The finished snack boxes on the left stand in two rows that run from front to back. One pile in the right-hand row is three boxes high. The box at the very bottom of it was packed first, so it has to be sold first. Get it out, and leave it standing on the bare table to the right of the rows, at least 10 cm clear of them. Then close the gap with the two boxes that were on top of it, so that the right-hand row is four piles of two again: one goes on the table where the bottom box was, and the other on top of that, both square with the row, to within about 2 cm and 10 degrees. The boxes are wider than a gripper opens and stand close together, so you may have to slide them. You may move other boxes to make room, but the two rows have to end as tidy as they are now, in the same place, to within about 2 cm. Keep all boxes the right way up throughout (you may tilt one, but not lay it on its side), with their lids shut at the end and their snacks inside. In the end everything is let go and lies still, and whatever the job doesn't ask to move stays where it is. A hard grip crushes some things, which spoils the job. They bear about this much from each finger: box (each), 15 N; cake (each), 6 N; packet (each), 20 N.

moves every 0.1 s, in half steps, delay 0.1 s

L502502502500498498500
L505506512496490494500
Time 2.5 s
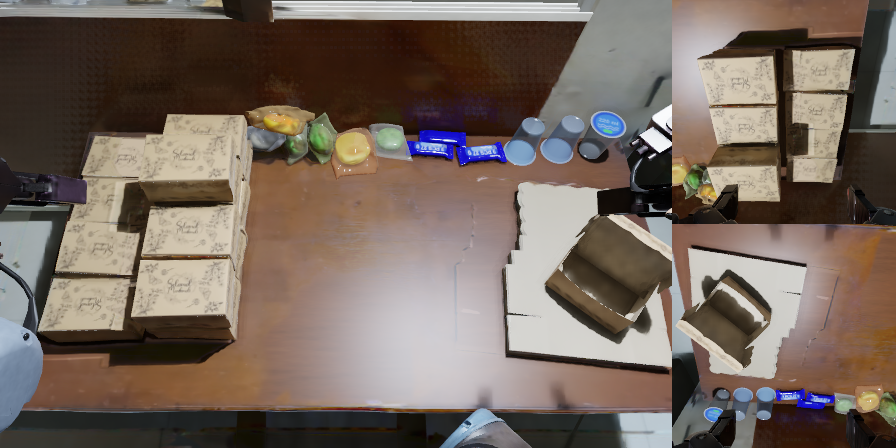C561 R592637329498588547400500497088 L413637331501589547400500502087

L510514525491480487500
L517524541484466477500
L520534559478452468500
L526546576471438458500
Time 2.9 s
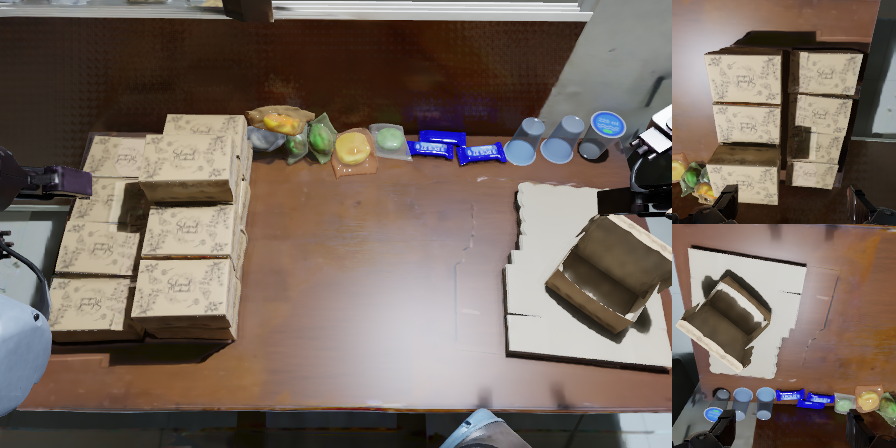C561 R592637329498588547400500497088 L414640334502590543400506492087

L525558592464426452500
L524572607460414447500
L519586617454404445500
L511598626450398443500
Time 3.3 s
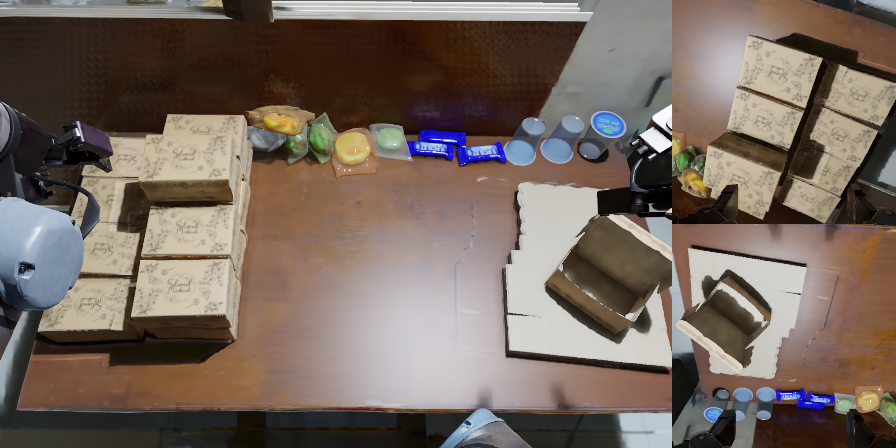C561 R592637329498588547400500497088 L418647345509595530411521460087

L503610630448392444500
L495618631444390446500
L487624627444390448500
L479626620444392452500
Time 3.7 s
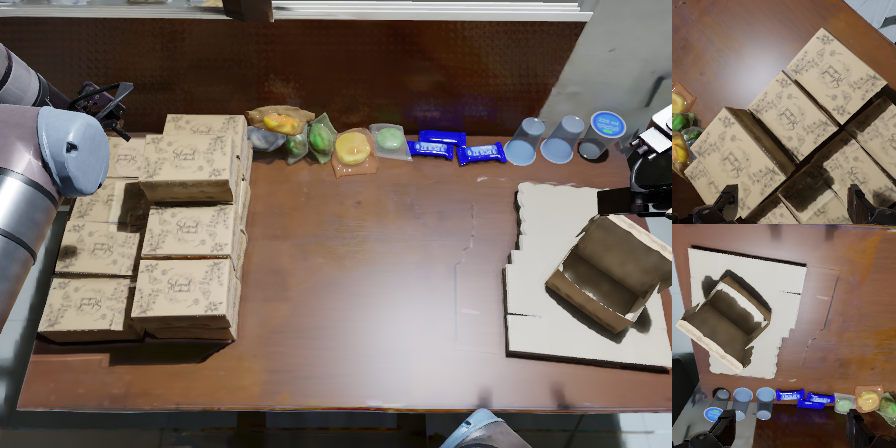C561 R592637329498588547400500497088 L418660361522596515444525421087

L472624610445400456500
L469618599449408460500
L470606584453420465500
L473588568462434473500
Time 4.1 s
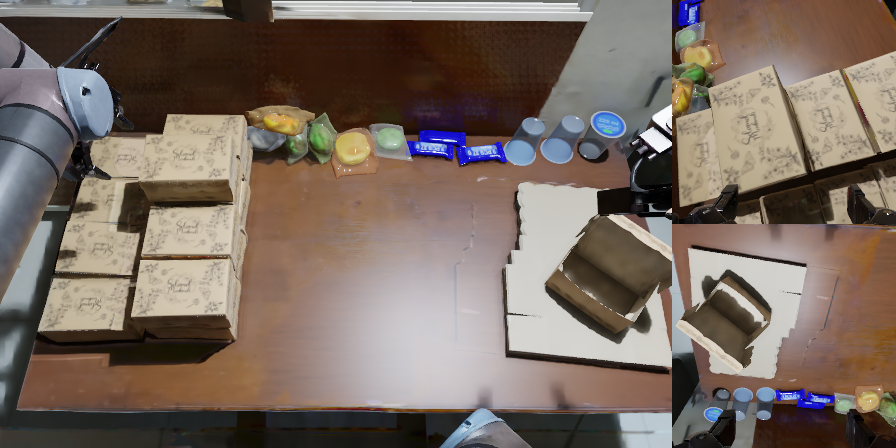C561 R592637329498588547400500497088 L415675374535594506484512402087

L478566550472452480500
L484542533481470487500
L491524519489482493500
L495512510496492496500
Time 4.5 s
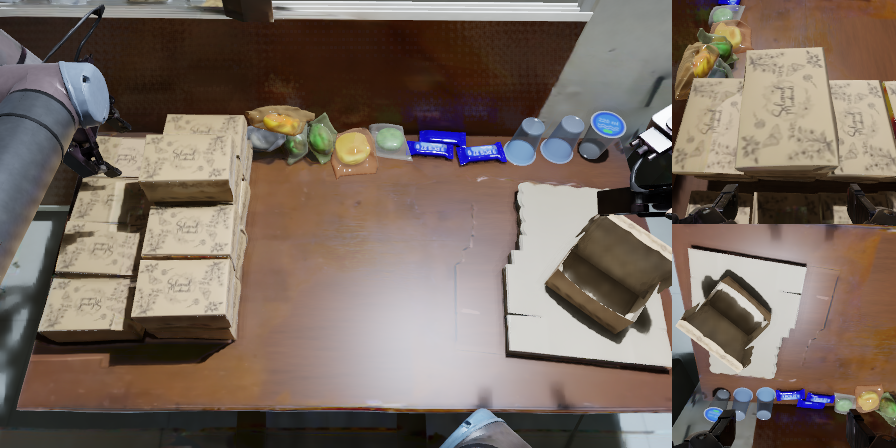C561 R592637329498588547400500497088 L413682379541591502504501400087

L498506504
L498502502
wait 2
R494502504500498502500
R477510514499490510500
R448522530497480520500
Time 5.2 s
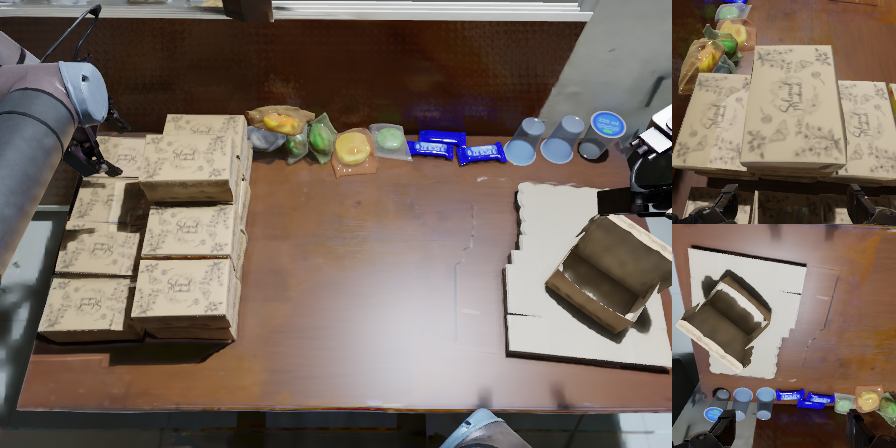C561 R591637329498588547400499496088 L412683380542591502505500400087

R411534549494466534500
R372542563494454549500
R335548574493444563500
R299548579492436577500
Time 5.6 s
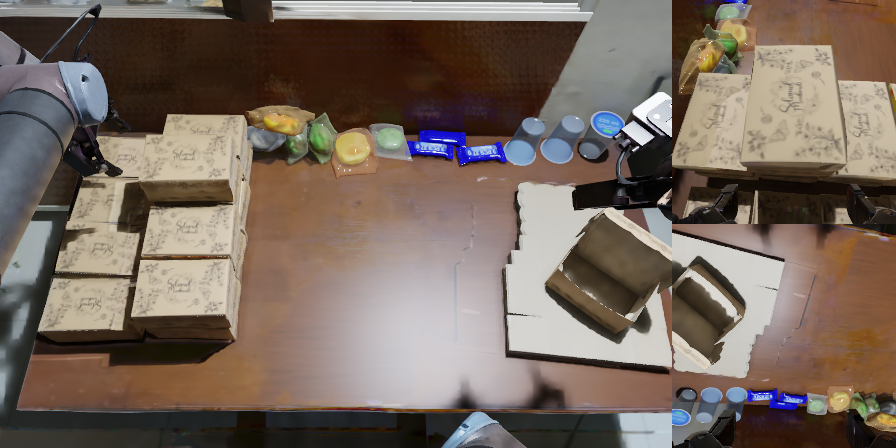C561 R580642335477587543403484482088 L412683380542591502505500400087

R271542581490434589500
R249534580489434599500
R302520561492450579500
R296514559488456583500
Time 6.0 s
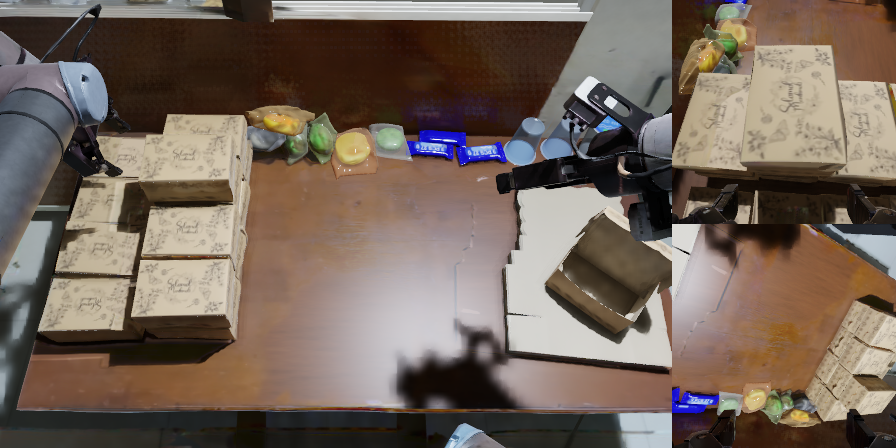C561 R553647345437573528424450458088 L412683380542591502505500400087

R290508561484462587500
R273510573479468598500
R259518584473476602500
R260532594467486601500
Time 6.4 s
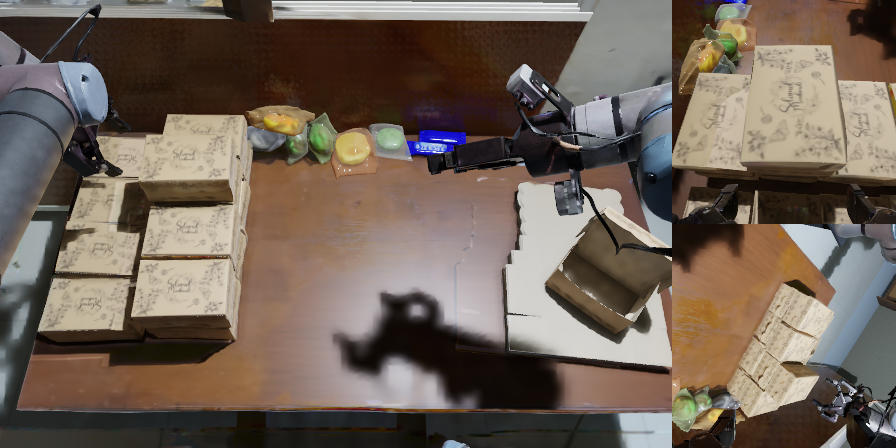C561 R527648352412545511455424453088 L412683380542591502505500400087

R265554601461498593500
R275582607456508581500
R334574582464510557500
R341598580461516545500
